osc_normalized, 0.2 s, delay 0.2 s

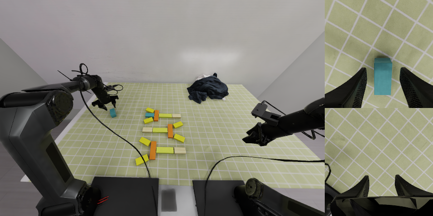R 200 -368 117, 18 16 -97, 64 -77 -1, 45. L 446 374 55, 15 8 -99, 47 -88 0, 47. Camera 16 28 504, 68 -1 -73, -1 -100 1

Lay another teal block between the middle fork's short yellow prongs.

[0.000, 0.000, 0.000, 0.000, 0.000, 0.000, 0.08, -0.001, 0.001, -0.032, 0.000, 0.000, 0.000, 0.05]
